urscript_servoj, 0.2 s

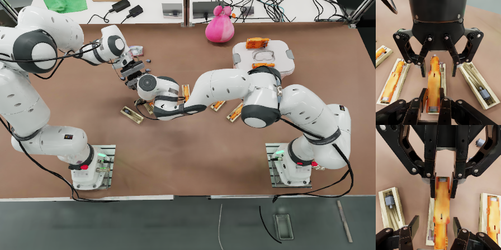R joints 70 54 -2 -71 -19 142 50, 319 239 68, 29 21 -94, 55 -83 -1, 61. L joints -3 19 -18 -127 -28 120 144, 372 266 92, -51 -34 -79, -54 84 -1, 24. Camera -233 21 1052, 38 -1 -93, -2 -100 0
servoj([1.2297, 0.9416, -0.0319, -1.2391, -0.3242, 2.4723, 0.8691]) # right
rq_move(71) # right
servoj([-0.0579, 0.3267, -0.3176, -2.2161, -0.4827, 2.0933, 2.5212]) # left
rq_move(183) # left

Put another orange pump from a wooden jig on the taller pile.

servoj([1.2605, 0.8875, -0.0788, -1.2986, -0.3653, 2.5116, 0.9072]) # right
rq_move(73) # right
servoj([-0.0541, 0.3100, -0.3203, -2.2220, -0.4844, 2.0669, 2.5206]) # left
rq_move(255) # left
